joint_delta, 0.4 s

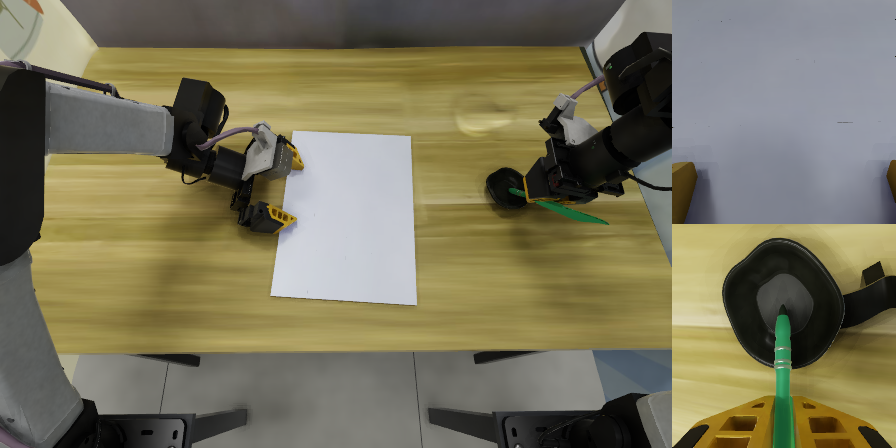R joints -6 103 71 -56 -15 -3, 328 -287 63, 5 27 -96, -4 -96 -27, 7. L joints -12 126 72 -24 59 76, 364 80 13, -6 -85 -52, -100 8 -1, 94. Camera 62 14 539, 42 -1 -91, -1 -100 1

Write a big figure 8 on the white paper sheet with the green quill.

R503482497501502502493 L504509483503463503500
